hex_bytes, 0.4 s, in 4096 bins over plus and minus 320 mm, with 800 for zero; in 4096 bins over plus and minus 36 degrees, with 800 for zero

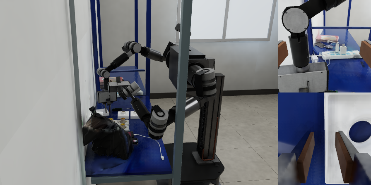R -239 813 1811, 0 100 0, -94 0 -35, 21. L -153 536 1701, -21 0 98, 98 0 21, 74. Camera 847, 0 34 94, 100 0 0

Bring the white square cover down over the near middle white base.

7E07FE79D800800800FFF800800800800800800014
